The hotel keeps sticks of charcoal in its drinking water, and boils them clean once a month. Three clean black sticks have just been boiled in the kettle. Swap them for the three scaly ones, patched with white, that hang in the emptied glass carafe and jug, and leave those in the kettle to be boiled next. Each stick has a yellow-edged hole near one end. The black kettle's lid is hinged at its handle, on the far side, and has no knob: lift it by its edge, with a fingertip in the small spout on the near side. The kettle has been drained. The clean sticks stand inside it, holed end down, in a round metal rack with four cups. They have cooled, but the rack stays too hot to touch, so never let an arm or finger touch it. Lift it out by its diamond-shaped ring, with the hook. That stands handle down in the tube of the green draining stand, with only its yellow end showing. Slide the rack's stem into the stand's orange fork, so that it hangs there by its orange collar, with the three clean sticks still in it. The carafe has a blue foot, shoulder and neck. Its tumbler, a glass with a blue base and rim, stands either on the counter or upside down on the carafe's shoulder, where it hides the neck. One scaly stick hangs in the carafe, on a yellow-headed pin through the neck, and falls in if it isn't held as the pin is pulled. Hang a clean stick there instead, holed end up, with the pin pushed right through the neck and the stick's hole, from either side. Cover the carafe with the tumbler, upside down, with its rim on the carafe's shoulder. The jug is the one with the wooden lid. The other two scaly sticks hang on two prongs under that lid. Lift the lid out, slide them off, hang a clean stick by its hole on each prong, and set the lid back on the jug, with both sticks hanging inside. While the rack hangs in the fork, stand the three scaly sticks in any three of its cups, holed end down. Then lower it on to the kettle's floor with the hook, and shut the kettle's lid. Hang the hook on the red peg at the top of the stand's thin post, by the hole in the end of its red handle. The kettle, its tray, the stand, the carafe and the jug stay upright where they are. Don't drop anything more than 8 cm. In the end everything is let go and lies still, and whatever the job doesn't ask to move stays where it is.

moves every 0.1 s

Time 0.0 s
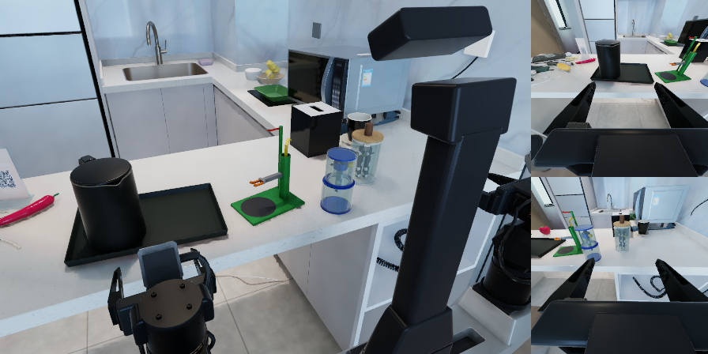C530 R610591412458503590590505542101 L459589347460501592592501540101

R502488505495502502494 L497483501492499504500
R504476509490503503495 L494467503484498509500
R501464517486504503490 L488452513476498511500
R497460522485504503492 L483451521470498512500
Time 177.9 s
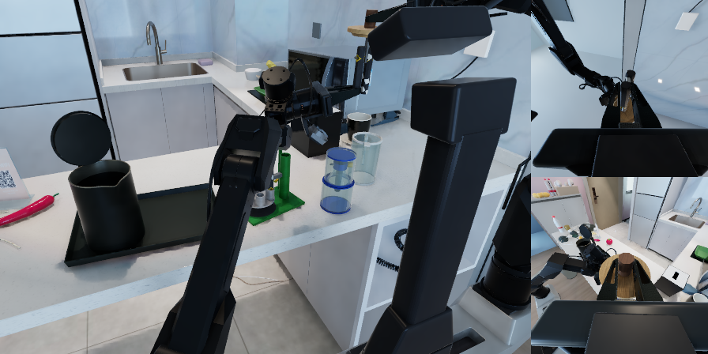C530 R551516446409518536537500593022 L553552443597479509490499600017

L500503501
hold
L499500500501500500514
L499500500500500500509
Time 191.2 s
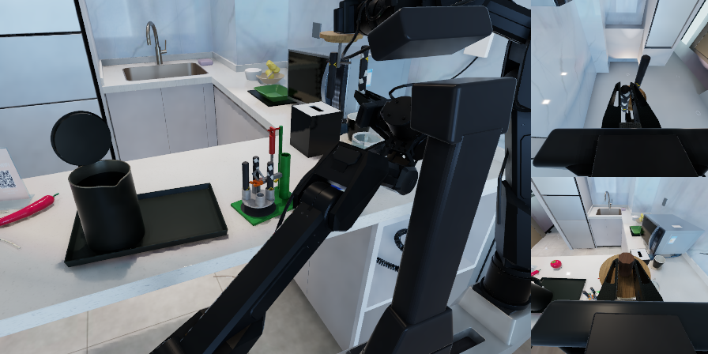C530 R539518448468518593594500533022 L552553439462477589409492459016

L507484492486499546490
L492475499486499552490
L480464501488499549490
L472469500489499548490
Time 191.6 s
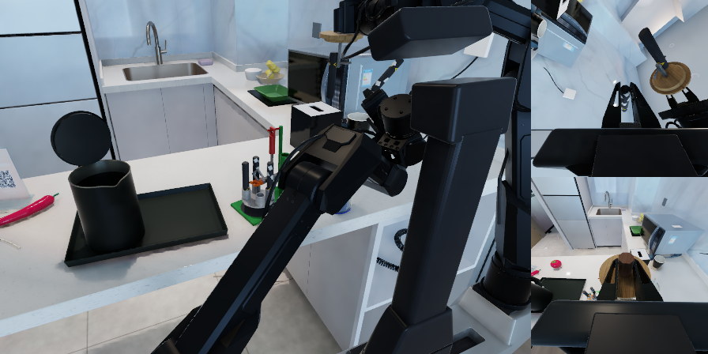C530 R539518448468518593594500533022 L555552440482475595444423469016

L472477497489501548490
L470487493490502548490
L467491489491502547490
L462497487492503546490
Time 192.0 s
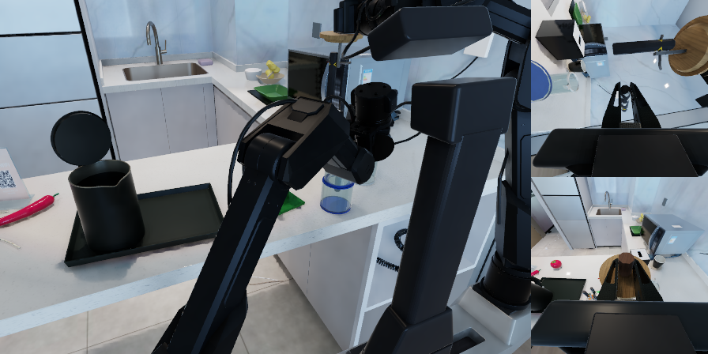C530 R539518448468518593594500533022 L548555438503486599513402486016

L461501485492504545490
R495499500500493500490 L456504483493504543490
R489499501500486500490 L454506482494506541490
R488498503501481500490 L450507483495506538490
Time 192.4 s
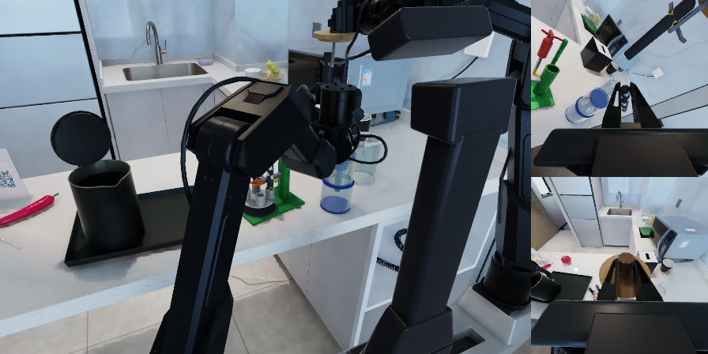C530 R534518447454518587588500547022 L535564433517505598571430492016

R486498503501478500490 L448507484496506537490
R486499503500478499490 L446505487497506535490
R485500505500478499490 L444503489498505533490
R487499506500482500490 L439500494500504531490
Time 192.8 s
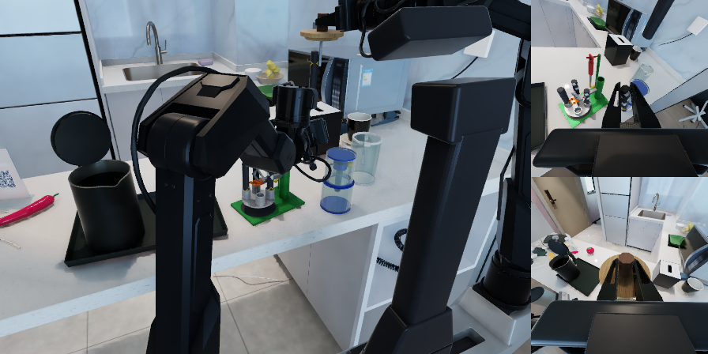C530 R527517446427518566567501574022 L517571430521522595596475484016

R490501506500486500490 L438498497500504529490
R493503505500491499490 L443506505501501522490
R497502505500495499490 L451515511502499516490
R499501503 L470526512501498509490
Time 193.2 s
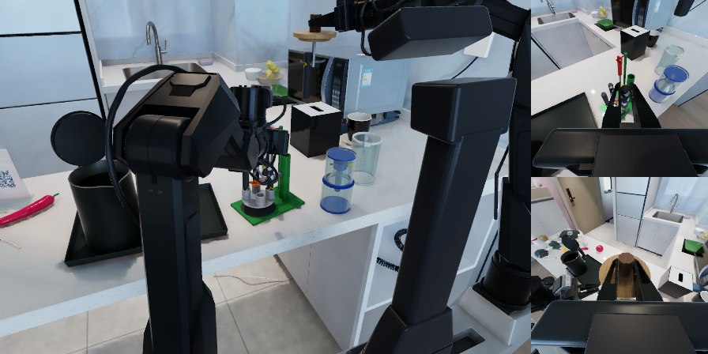C530 R523518447419519556557501582022 L499575432518526595598505480016

R501500503 L485535512500498503490
R501500502 L495538509
R501500502 L495534508497499501490
R501500502 L496523506
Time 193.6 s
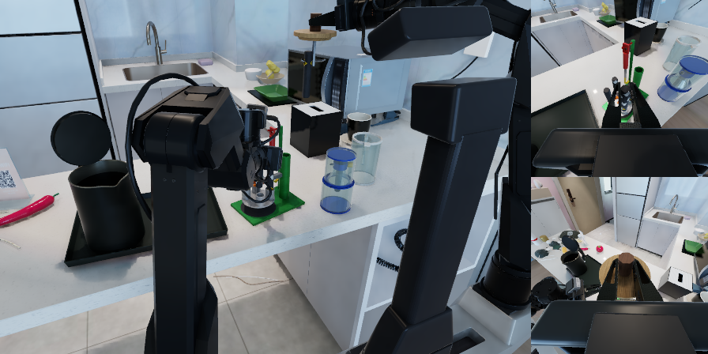C530 R524518448419518556557501582022 L497586436517526595598506481016

L497515504
L497508502
L497504501
L497502500
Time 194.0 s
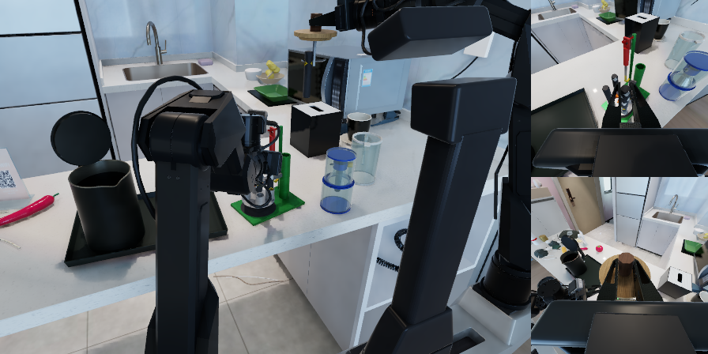C530 R524518448419518556557501582022 L497588436517527595598506481016

L497501500
L498502500
L498501500
hold
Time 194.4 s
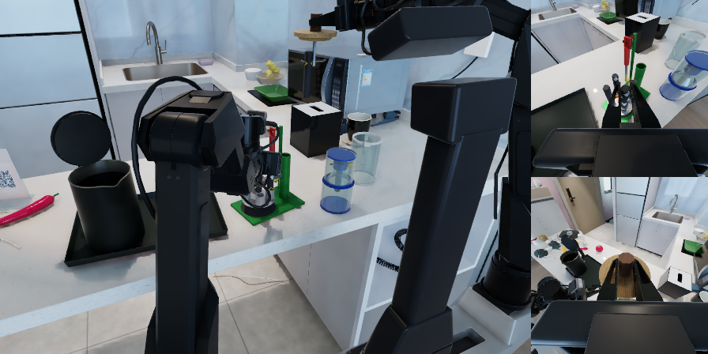C530 R524518448419518556557501582022 L496589436516527595598507481016

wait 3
L501501502
L502502503
L503504504
L504504504
L504504505
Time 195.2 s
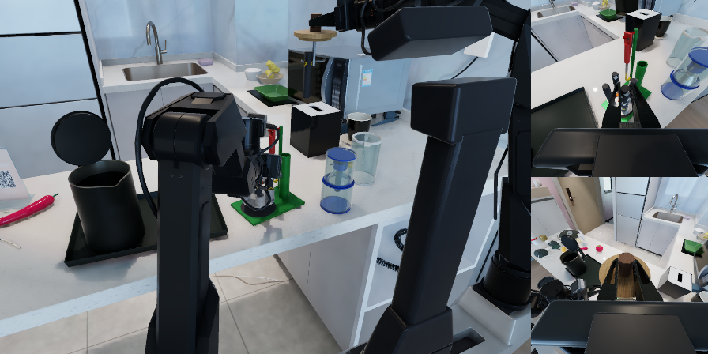C530 R524518448419519556557500582022 L496591437516528595598507481016

L504503505
L504502503
L503500501
L503501500
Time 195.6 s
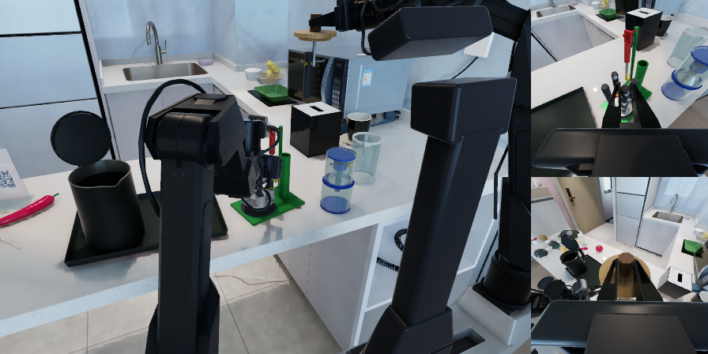C530 R524518448419519556557500582022 L497592438516528595598507481016

L503504500
L503505500
L502507499
L502507499
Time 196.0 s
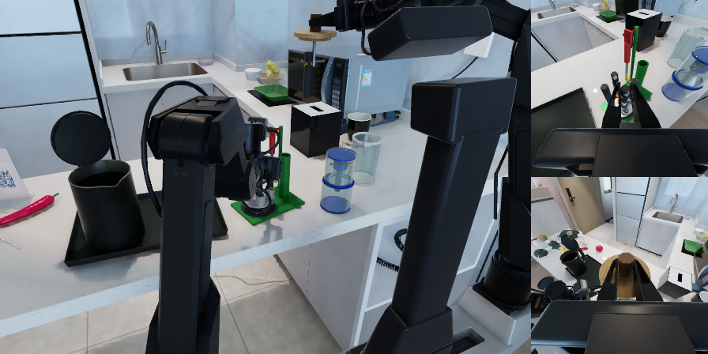C530 R524518448419519556557500582022 L497593438516527595598507481016

L503508499
L503511499
L503510499
L502511499
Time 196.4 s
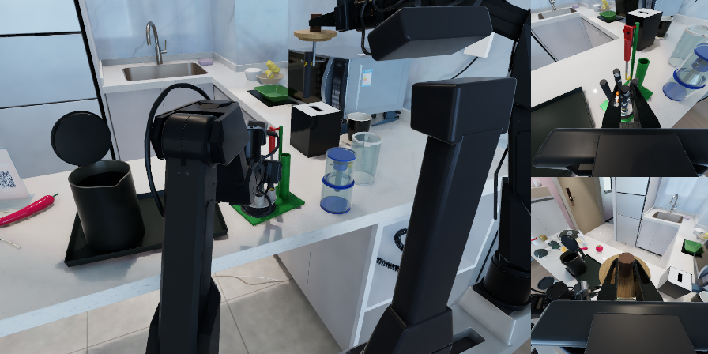C530 R524518448419519556557500582022 L497595438516527595598507482016

L503509499
L503508499
L503508499
L503506500
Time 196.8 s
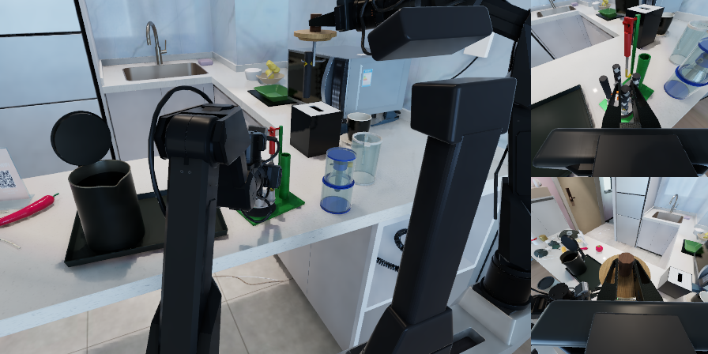C530 R524518448419519556557500582022 L497598438516527595598507482016

L503503500
L503501500
L503500499
L503500499
L503500499
L502500499
L502500500
hold
L501500500500500499514
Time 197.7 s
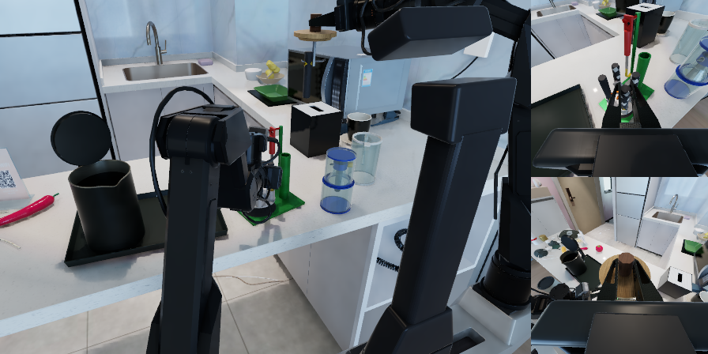C530 R524518448419519556557500582022 L497598438516527595598507482016

L501500500500500499510
L500500500500500500507
hold
hold
hold
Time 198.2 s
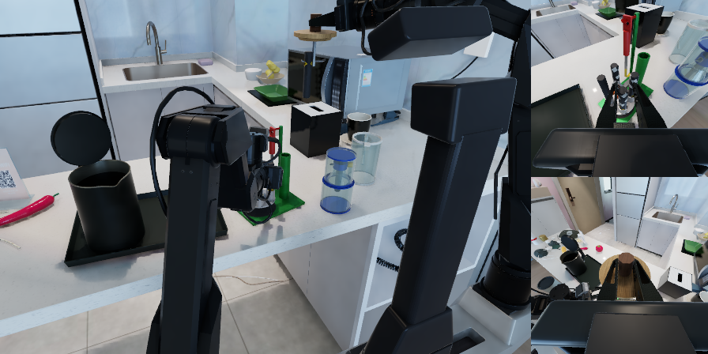C530 R524518448419519556557500582022 L497598438516527595598506482026

L497489499500501500500
L495478499501502499500
L483471502504512497500
L472466505507520495500
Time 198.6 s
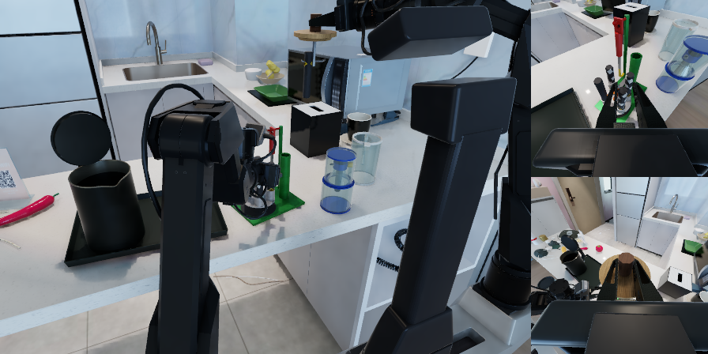C530 R524518448419519556557500582022 L497596438532528590594503466026

L462479506506522497504
L465488507506524498500
L473500510503521498500
L478514513499517498500
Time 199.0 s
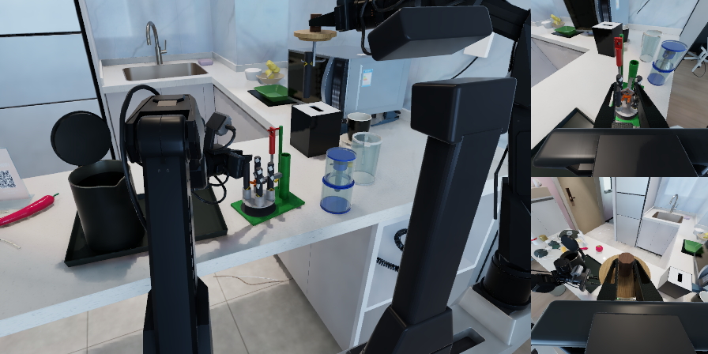C530 R524518448419519556557500582022 L488591439563521575576504435029

L487515511498512498500
L491512509498508498500
L495507505498504499500
L496504504
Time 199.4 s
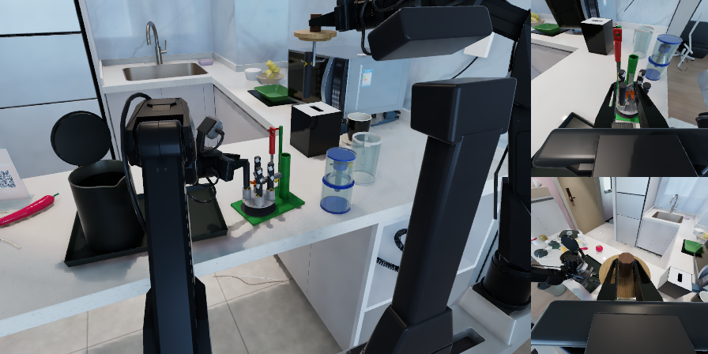C530 R524518448419519556557500582022 L486594442571521567569500428029

L497500502
L498500501
L498500500
L498500500
L498500500
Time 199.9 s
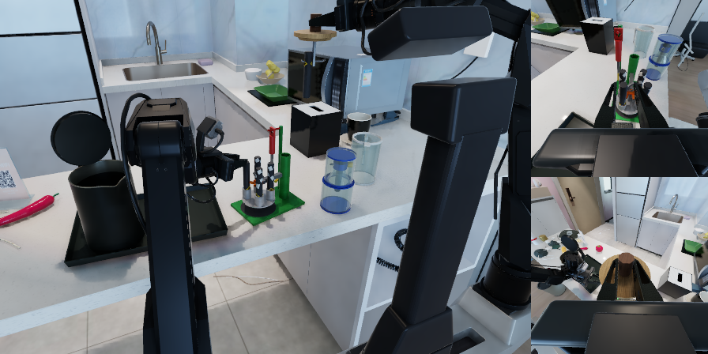C530 R524518448419519556557500582022 L486594442571521568569500428029

hold
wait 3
L505502505
L510506510
L512512510
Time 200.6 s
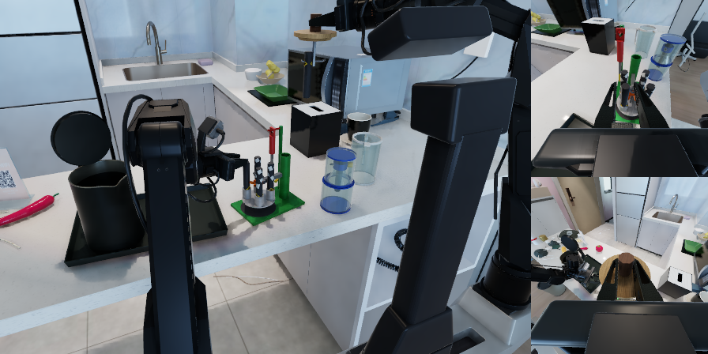C530 R524518448419519556557500582022 L487595444570521568569501428029

L512517507500500499500
L508515504
L506512501
L504507501
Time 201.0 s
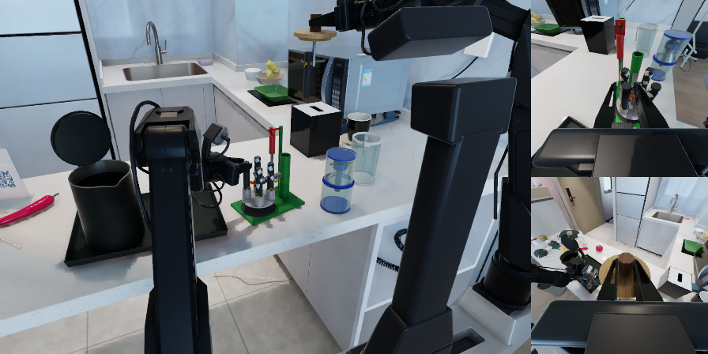C530 R524518448419519556557500582022 L488599446570520568570501428029

L503503500
L503501500499501500471
L503500500499501500471
L503500500500500500485
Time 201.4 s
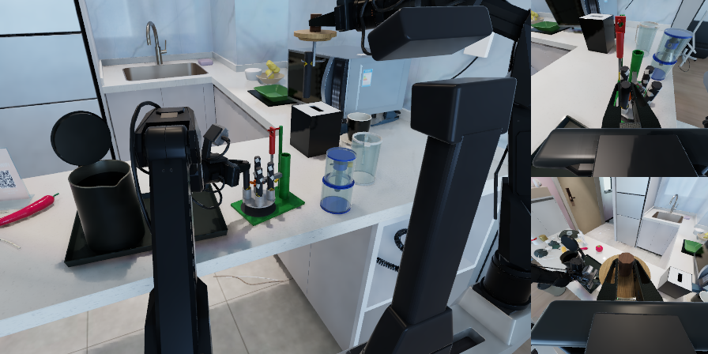C530 R524518448419519556557500582022 L488600446570520568569501428016

L503501500500500500485
L503500500500500500485
L502500500
hold
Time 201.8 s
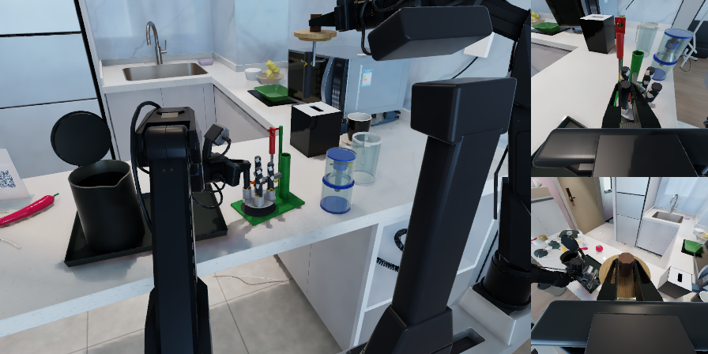C530 R524518448419519556557500582022 L489600446570520568570501428016

hold
hold
L502498500
L502497500
L502494500
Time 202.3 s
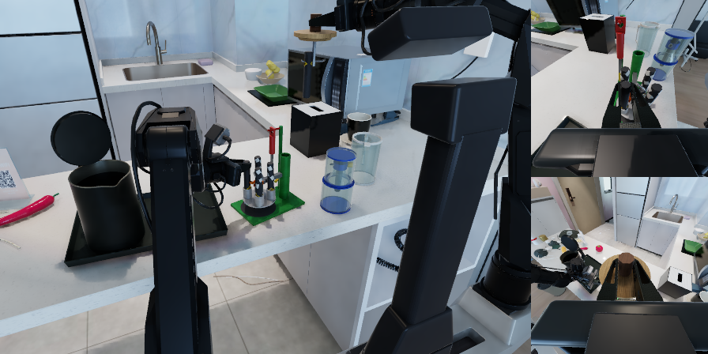C530 R524518448419519556557500582022 L489600446570520569570501429016

L501492500
L501490499
L501488499
L501485499
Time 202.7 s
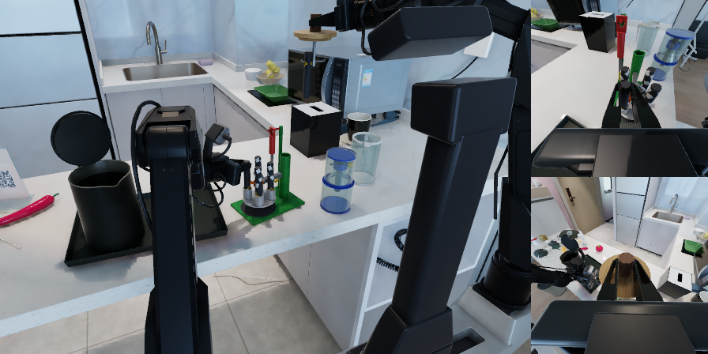C530 R524518448419519556557500582022 L489600446570522568570499429016

L501483498
L502481498
L502479499503501500490
L502478499504501500490
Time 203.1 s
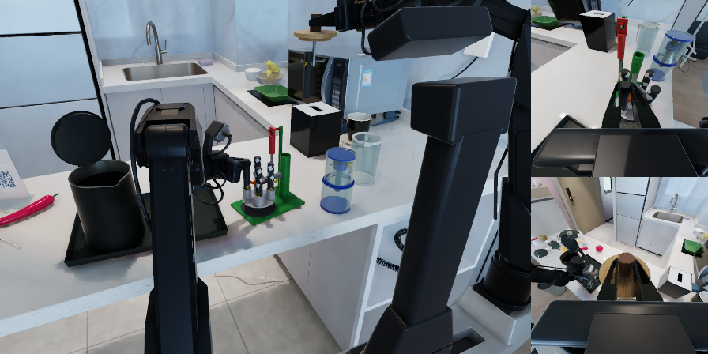C530 R524518448419519556557500582022 L489598446569523568570498429016

L502478498504501500490
L501478498503501500490
L501478498503501500490
L501480498504501500490
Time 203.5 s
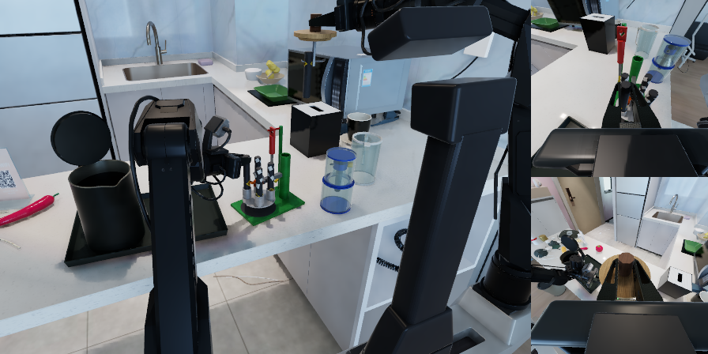C530 R524518448419519556557500582022 L489596446570523568570498429016

L501483498504501500490
L501486498503501500490
L501487498
L501487498503501500490
L501487498503501500490
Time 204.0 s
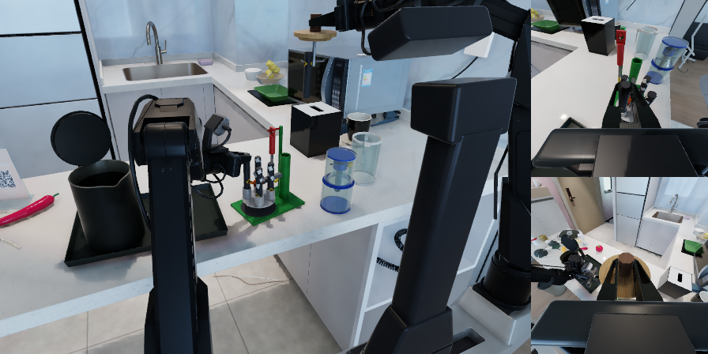C530 R524518448419519556557500582022 L489594446570522568570499429016

L501489498
L500494499
L499497500
hold
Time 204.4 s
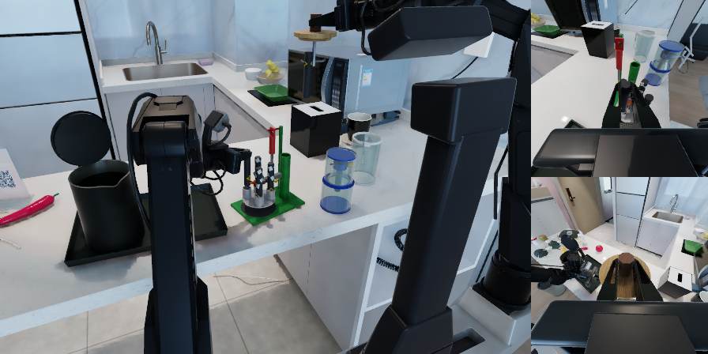C530 R524518448419519556557500582022 L489592446571520568569500428016

hold
hold
hold
L493494501
L487487501
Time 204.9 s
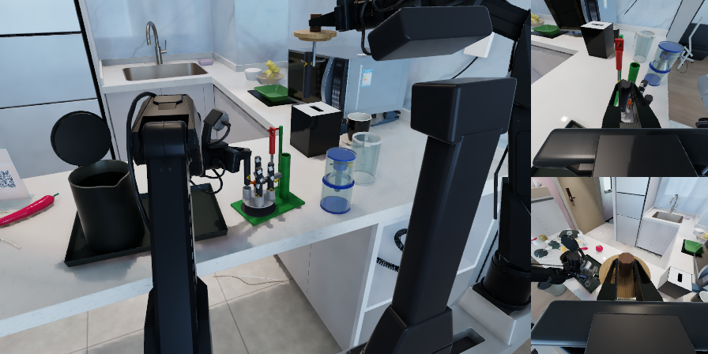C530 R524518448419519556557500582022 L489591446571521567569499427016

L484472502499494499490
L483462504498488499490
L494457501497481496490
L503456498496475493490
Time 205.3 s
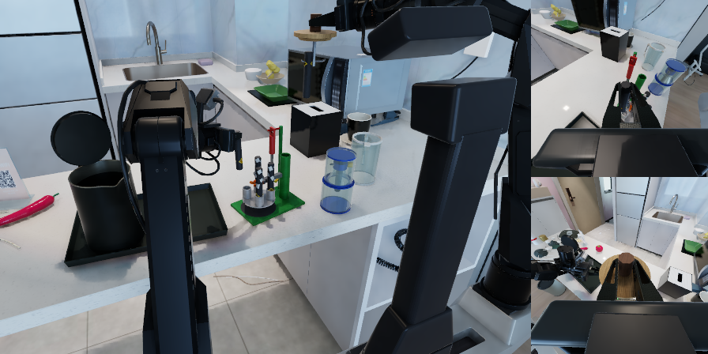C530 R524518448419519556557500582022 L483578448556522580583490445016

L513457488498475489490
L513457483500475486490
L516459476505473478490
L523460472510471470490
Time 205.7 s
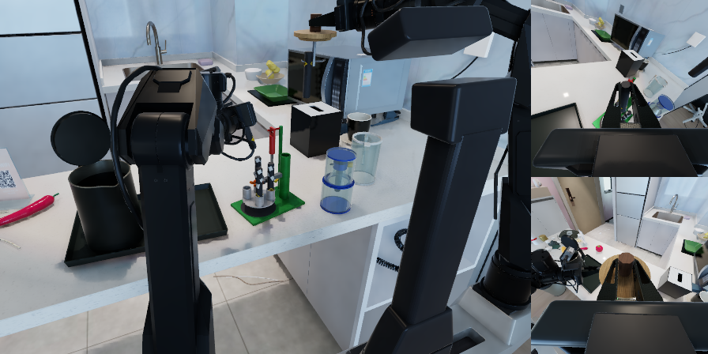C530 R524518448419519556557500582022 L487563443523511597592464483016

L530473471511479470490
L533483475511486472490
L530495484508492474490
L533503490507497476490
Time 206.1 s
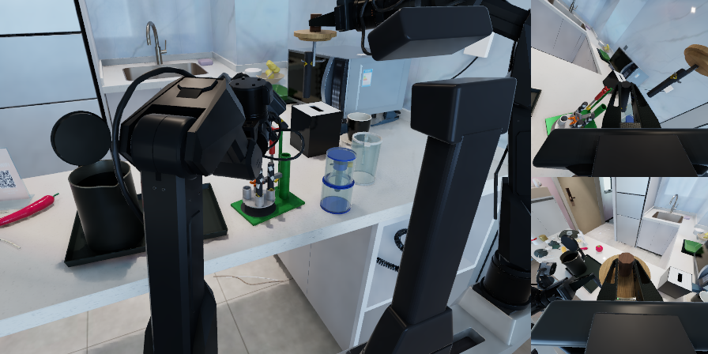C530 R524518448419519556557500582022 L497554434503490599571430491016

L530506494507498474490
L532513498505499473490
L533514501504500471490
L534511503505501468490
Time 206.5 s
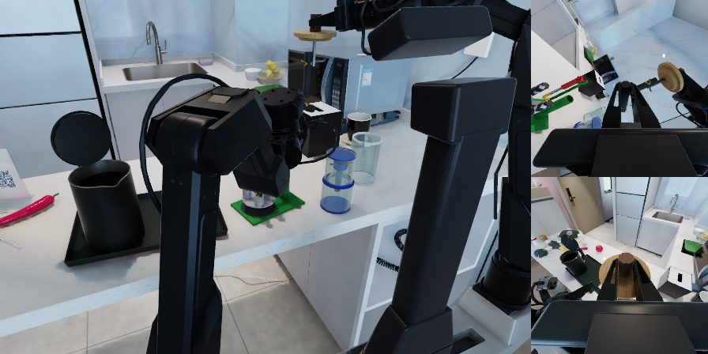C530 R524518448419519556557500582022 L507552431494479598534408482016

L536509506506501466490
L538508508507501464490
L543511511508503461490
L546512513509504459490
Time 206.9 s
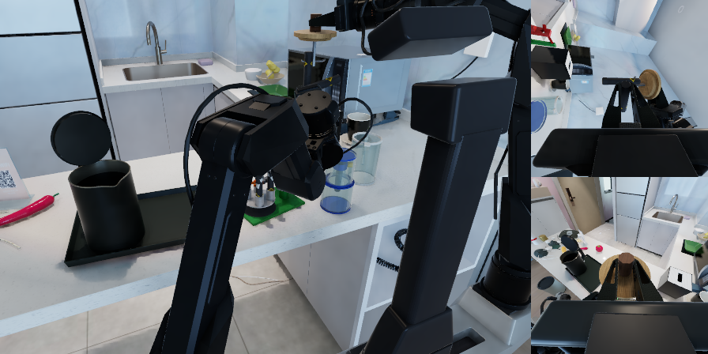C530 R524518448419519556557500582022 L519549432481472594477408468016

L550515516509504457490
L553516517510504455490
L556519517511504453490
L558522516512505451490
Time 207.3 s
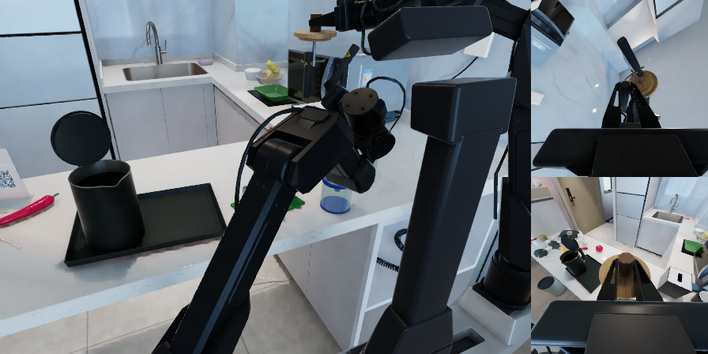C530 R524518448419519556557500582022 L535546436466473590422456457016

L546525520512505456490
L534526525511504460490
L510524528505500479490
L494519528500499497490
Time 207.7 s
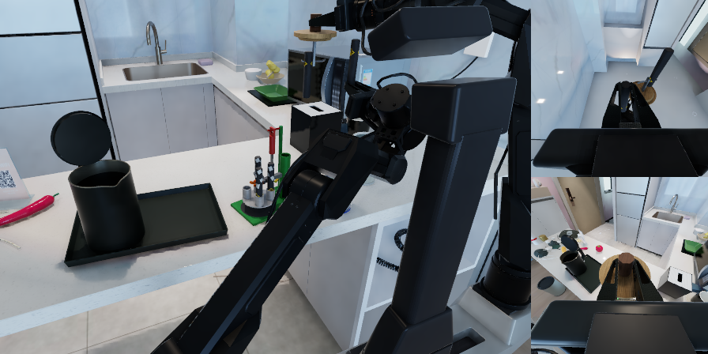C530 R524518448419519556557500582022 L545548442460477589409503459016

L482516528498498502490
L478512527497498502490
L484510517498498502490
L489508507
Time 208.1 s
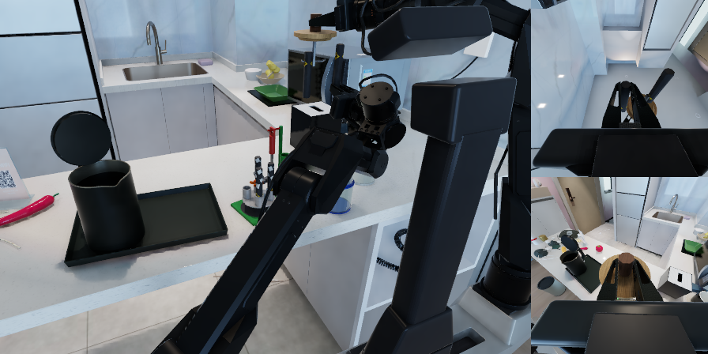C530 R524518448419519556557500582022 L539551450459478588409501458016

L493505502
L493503500
L493500500
L494499501
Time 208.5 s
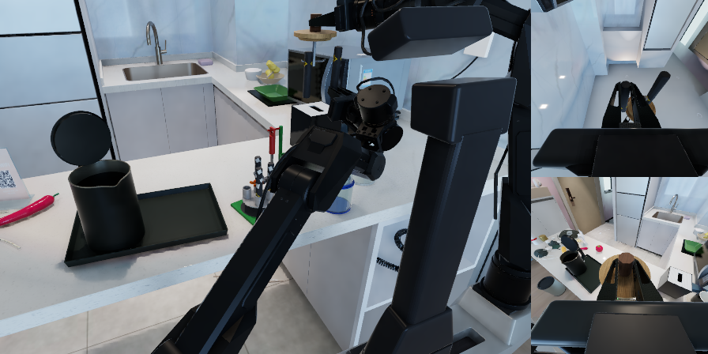C530 R524518448419519556557500582022 L538552450459478589409499458016

L496500501
L496501501
L496501502
L497501502
L497501501
